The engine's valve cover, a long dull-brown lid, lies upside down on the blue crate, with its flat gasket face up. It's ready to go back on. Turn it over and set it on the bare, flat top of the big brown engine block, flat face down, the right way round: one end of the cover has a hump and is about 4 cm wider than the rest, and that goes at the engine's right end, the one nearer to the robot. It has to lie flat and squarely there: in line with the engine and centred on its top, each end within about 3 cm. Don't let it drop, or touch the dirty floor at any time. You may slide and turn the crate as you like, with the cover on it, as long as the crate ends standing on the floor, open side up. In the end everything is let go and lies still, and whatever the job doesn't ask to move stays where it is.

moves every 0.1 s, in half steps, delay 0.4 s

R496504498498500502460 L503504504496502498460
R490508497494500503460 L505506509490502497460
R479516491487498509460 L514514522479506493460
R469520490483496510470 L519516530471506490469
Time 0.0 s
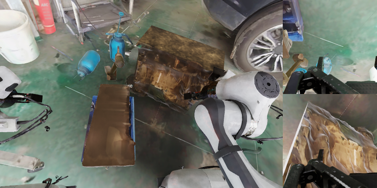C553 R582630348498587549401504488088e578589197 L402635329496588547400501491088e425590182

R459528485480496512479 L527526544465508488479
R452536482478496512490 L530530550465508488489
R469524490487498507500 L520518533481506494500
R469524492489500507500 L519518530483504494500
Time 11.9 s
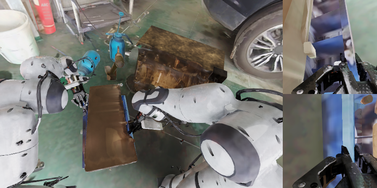C553 R511707327458583463417449480015e566565276 L436710363541557429411540480018e422604314

R507516511502490496490 L487494476498492498490
R504516515502490496490 L480494467496490498490
R500500500500500500490 L500500500500500500490
R500500500500500500490 L500500500500500500490
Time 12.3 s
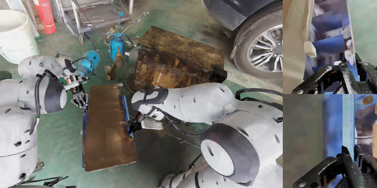C553 R510707327459583462417449478015e566565277 L436710363544558432411540477018e422603314

R507500493 L502500500500496498483
R507500493 L502500500500496498483
R507500493 L500500500500498498482
R507500493
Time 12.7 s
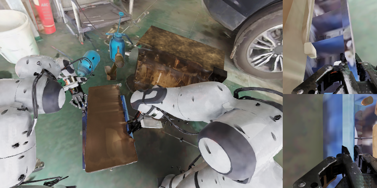C553 R510707327460583461417449477014e566565277 L435710361544558432411539476017e422601313

R507502493
R507502493500498500519 L500500500500498498516
R507502495500500500519 L500500500500498498516
R502506498500502500519 L497500496498502498516
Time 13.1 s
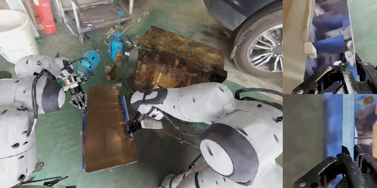C553 R510707327460583461417449476014e566565277 L435710361545558432411539475018e422601312

R493504507500504500511 L489500493498506500508
R487506509 L491500495498508498500
R487510509500504498500 L488502497498506498500
R489506505 L492502499
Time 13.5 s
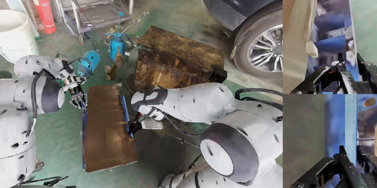C553 R511708326460583461417450476028e566565277 L436710361547558433413541474029e421601312

R494500501 L496502502
R496498500
hold
hold
